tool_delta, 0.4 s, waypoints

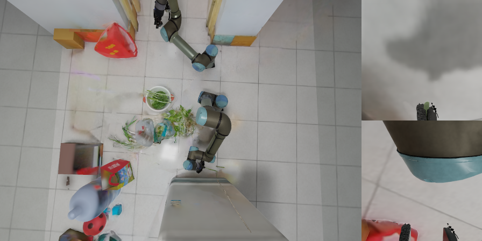R -208 1110 891, -32 94 -12, 37 1 -93, 32. L 221 1373 -353, 55 80 -25, 41 0 91, 3. Camera 1446, 0 100 7, 100 0 0

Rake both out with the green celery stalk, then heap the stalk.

R500500500500500500499 L563467469515502520497
